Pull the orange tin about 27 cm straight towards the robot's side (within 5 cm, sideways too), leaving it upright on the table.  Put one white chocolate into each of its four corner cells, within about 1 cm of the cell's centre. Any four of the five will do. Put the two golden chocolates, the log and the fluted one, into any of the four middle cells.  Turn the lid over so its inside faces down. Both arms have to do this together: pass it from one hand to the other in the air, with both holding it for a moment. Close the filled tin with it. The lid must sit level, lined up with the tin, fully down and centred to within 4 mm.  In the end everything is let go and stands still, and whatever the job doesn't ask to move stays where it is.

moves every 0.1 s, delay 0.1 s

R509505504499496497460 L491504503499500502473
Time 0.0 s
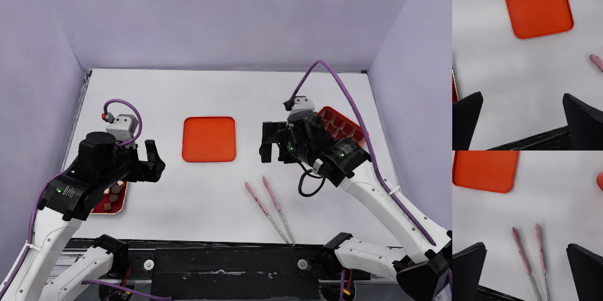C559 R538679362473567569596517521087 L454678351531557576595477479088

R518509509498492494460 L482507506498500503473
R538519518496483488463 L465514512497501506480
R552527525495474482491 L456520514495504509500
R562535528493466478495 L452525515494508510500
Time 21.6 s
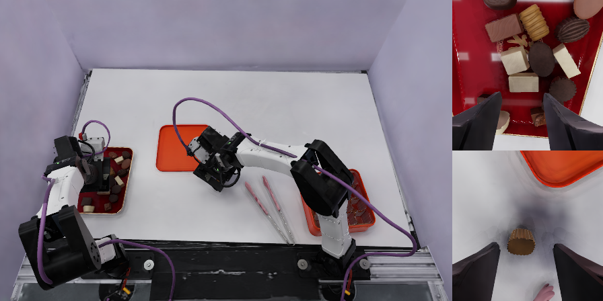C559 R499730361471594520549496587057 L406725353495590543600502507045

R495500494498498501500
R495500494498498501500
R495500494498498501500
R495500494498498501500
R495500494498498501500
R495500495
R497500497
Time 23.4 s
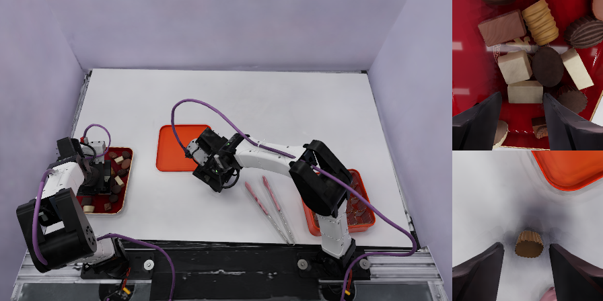C559 R497730359470594518547498588038 L405732353497593536600500509045

R498496507501501502493 L502505502
R499485506501501502493 L502504500499500499481
R498474506501501502493 L503503500499500499481
R500454505 L503504499498500499486
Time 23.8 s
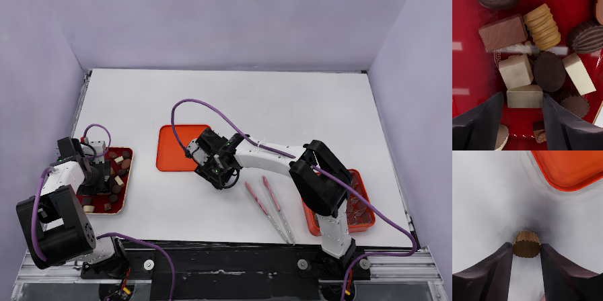C559 R497730359470594518547499588028 L405733354497593537600500509038

R502437505502502502490 L503503499498500499493
R522434501503508502490 L503493499498500499492
R544435496503514502490 L502482499498500499492
R572452492503523502490 L504463499
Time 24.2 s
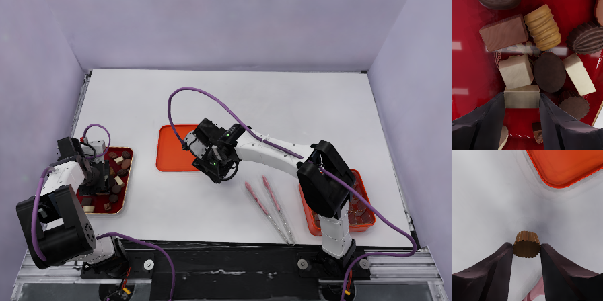C559 R497718360468593518547499588028 L405733353497593536599499510035

R591471490503530501490 L505444501499502499490
R601489488502534499490 L521437504500506499490
R599495489502535499490 L538443500499509499490
R594495491503535500490 L567466495496516498490
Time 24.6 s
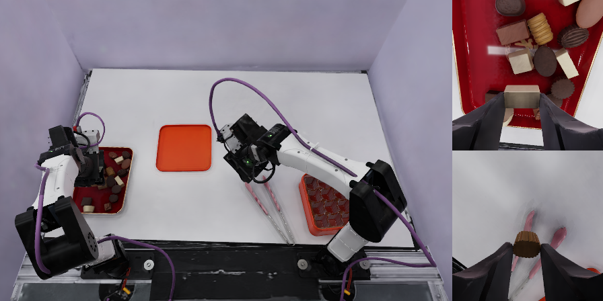C559 R522710356472592527567498574028 L406719356496592540600501509035

R594495491504535501490 L583483493494519498490
R594496489504534500490 L590492494495520498490
R595497487503533500490 L588495498496518499490
R592498485502532499490 L586494502498516500490
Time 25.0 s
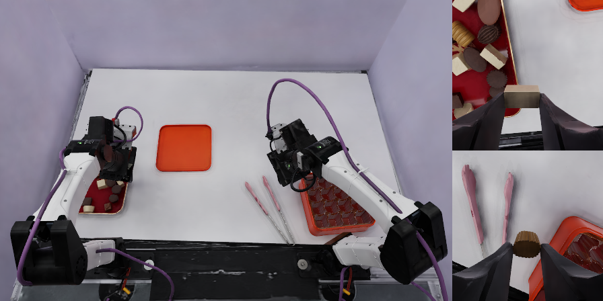C559 R550708354481590538588498547028 L432714356508593537599499483035

R589500483501530499490 L585494506499516500490
R570508483500522499490 L587493509501516500490
R552515485499514499490 L588493512502516500490
R526523489498505500490 L590492514504517499490
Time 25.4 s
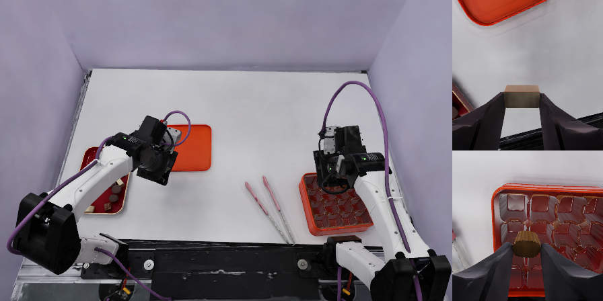C559 R577708352497589545599497514028 L459714356515594531592498461035

R511526494 L592492515504517499490
R503521501 L587495513504517499490
R502517505504500500490 L582497512503516499490
R503508507505501500490 L560507509503512499490
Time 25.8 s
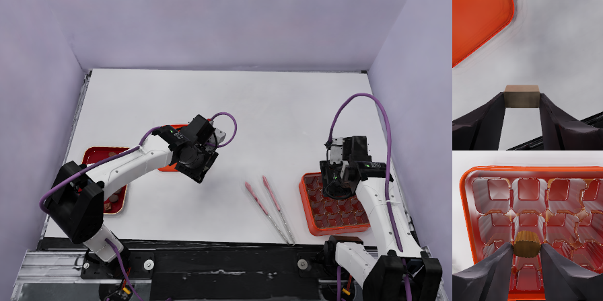C559 R581716348497591541599498513028 L486715359521594528582499443035

R503503507504501499490 L542516507503508499490
R503499506504501499490 L522525504502505499490
R503498506504501499490 L514529504502503499490
R503499504503501500490 L509533501
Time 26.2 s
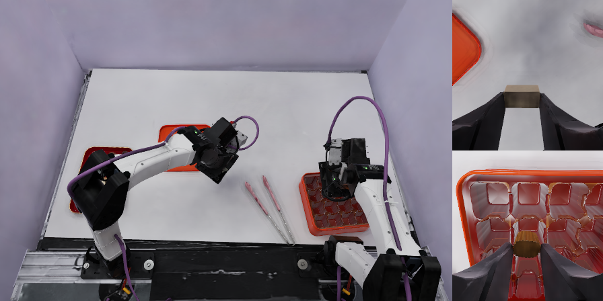C559 R581718349497591542599497513028 L497719361524593528578499437035

R503499503 L506534499
R503499503 L507528500
R503499503 L508522501502502500490
R503499503 L508514501502502500490
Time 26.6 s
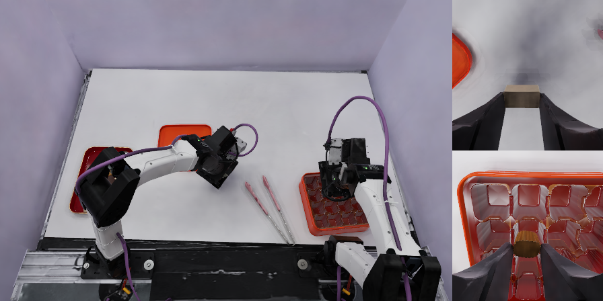C559 R581718349497590543599497513028 L497728361524593527578499437035

R503499503 L507509499
R503499503 L506506498
R503499502 L505506497
R502500501 L503506496
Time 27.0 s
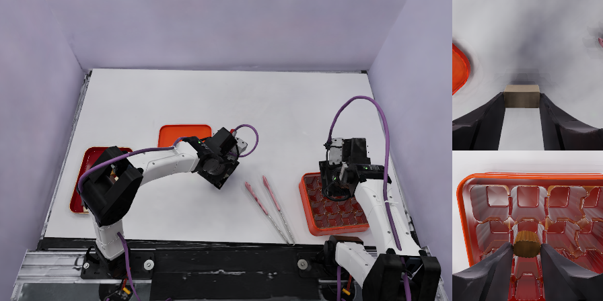C559 R581718349497590543599497513028 L498730362525592529578499437035

L503506496
L502506496
L502507495499502502490
L502506495499502502490
L502506496
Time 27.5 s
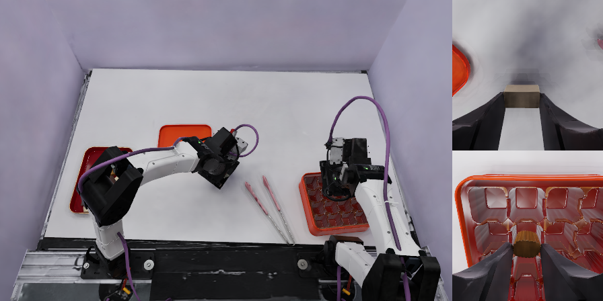C559 R581718350497590544599497512028 L498730362525592529578499437035

L502506496499502502490
L502506495
L502506496
L502506496
R500506500497500500490 L502509496499502502490
R500511500494500500490 L501512497499502503490
R500516499492500500490 L501515497498502503490
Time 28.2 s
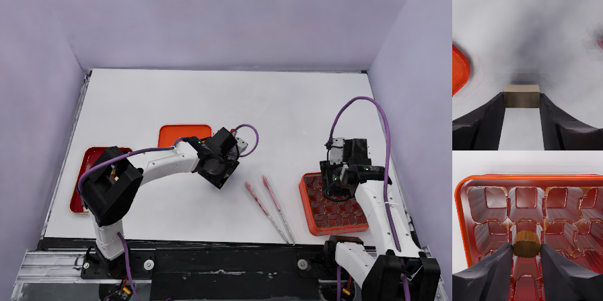C559 R581718350497590544599497512028 L498730362525592529578499437035

R500517499491500500490 L501517496498502504490
R500513499493500500490 L501516496498502503490
R500508500496500500490 L501513497498502503490
R500505501 L501510497499502502490
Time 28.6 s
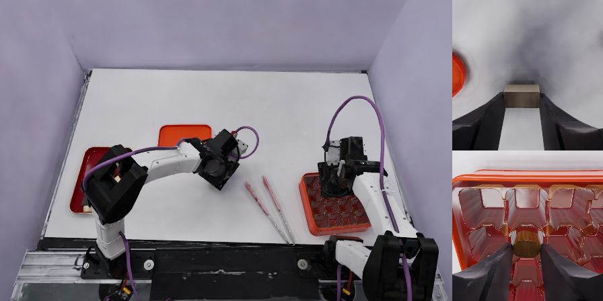C559 R581722349497593536599499512028 L498733362524593528578499437035

R500503501 L502508497
R500503500498500499514 L502506497499502502514
R500502499498500499506 L502506497499502502512
R500502498498500500505 L501506497499502502510
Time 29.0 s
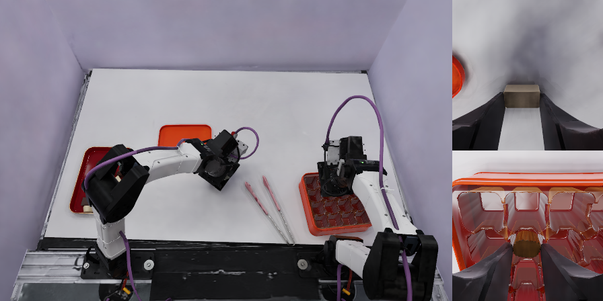C559 R581723350497593536599499512030 L498733362524593528578499437041

R501502498 L501506497
R500502498 L501506497
R500502498 L501506497
R500502498 L501506497
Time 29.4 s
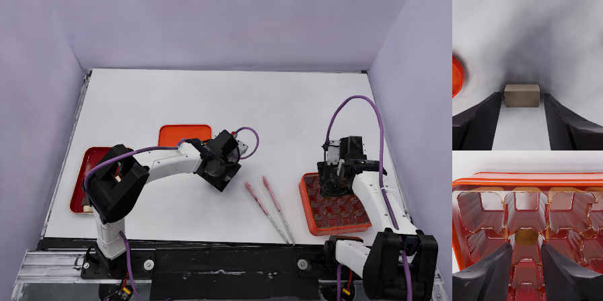C559 R581723350497593536599499512030 L498733362524593528578499437046

R500502498 L502505497
R500491498 L502493497
R500481498 L502482497
R494467498498500499508 L500463497
R487454499499500499508 L498444498
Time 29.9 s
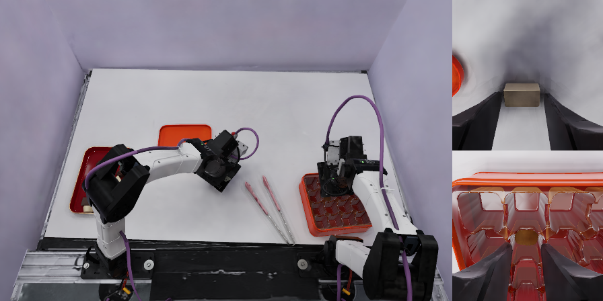C559 R581722349497594535599499513032 L498733362523594527578499437046

R467461498 L480437500501505500493
R450476491 L460436499502507500493
R454499487498503500500 L433452496502512500494
R469512490498507500500 L415469497501514501500
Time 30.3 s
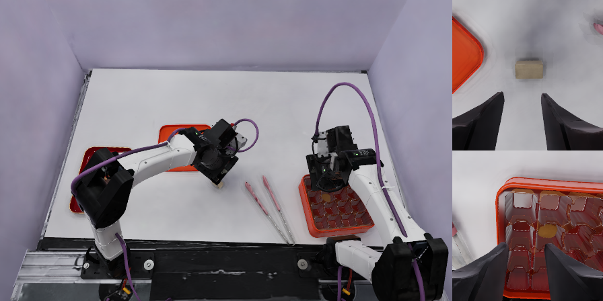C559 R570713349493593536598499520038 L494719363523593528576501435040

R489520497500510499500 L405489491500517503500
R499527499500509498500 L407497489499520504500
R500524502501506498500 L412498489499523502500
R499518505503504499500 L415495491500525501500
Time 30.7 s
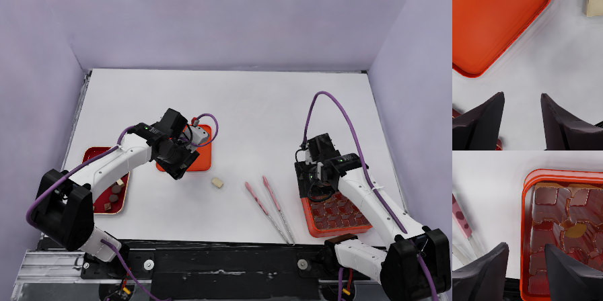C559 R565719346495594533599500516038 L464715363522593528571504430040

R499509507503503499500 L416495491500526500500
R499503506503502499500 L418496489500527499500
R499500505502502499500 L420498487500528499500
R500500503502502498500 L422498486500529498500
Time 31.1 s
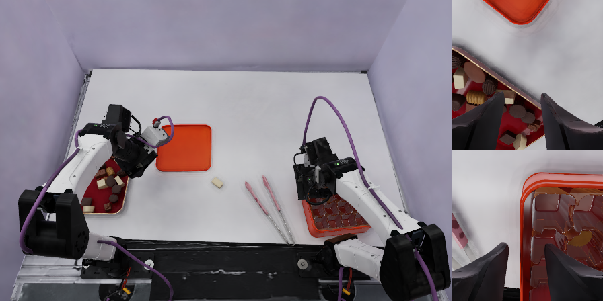C559 R565722347495594534599500514038 L434714363523594526562506422040

L431499488500529497500
L438498494501528497500
L459504499503524496500
L477510499503520496500
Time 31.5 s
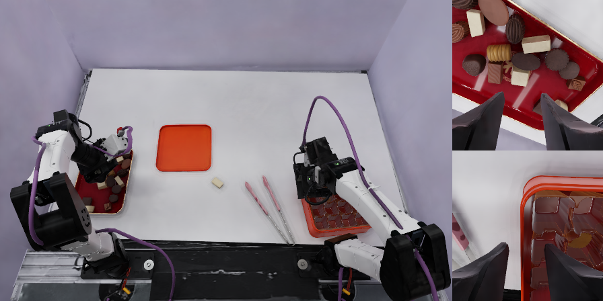C559 R565722348495593535599500514038 L408717360526595520548505413040

L496516499503515495500
L505519500503510495500
L509520499502506495500
L508518499501503495500
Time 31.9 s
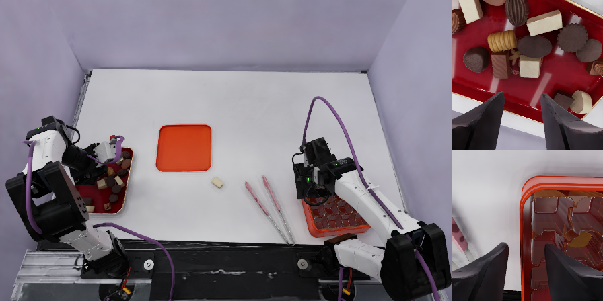C559 R565722348497593536599498513038 L403722360528594517537506407040

L507510501502502495500
L507505501502501495500
L508501499501501495500
L508500498500501495500
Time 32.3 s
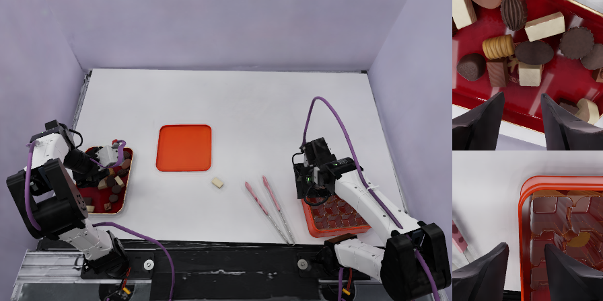C559 R565722348498593536599498512038 L403726360528594518535507407040

L509499497500501494500
L509499496500501494500
L509499496500501494500
L509499496500501494500
L509499496500501494500
L509499496500501494500
L509499496500500494500
L509499496499500495500
L508500496499500495500
R500500500500500501462 L508499496499500495500
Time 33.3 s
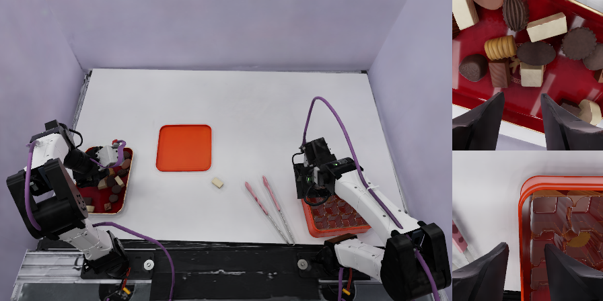C559 R565722348498593536599498512038 L403726361528594518535508407040

R500500500500500501462 L508499496499500495500
R499499500500500501474 L509499496499500494500
R500499500500500500491 L508499495499500495500
R500499500500500500490 L508499496499500495500
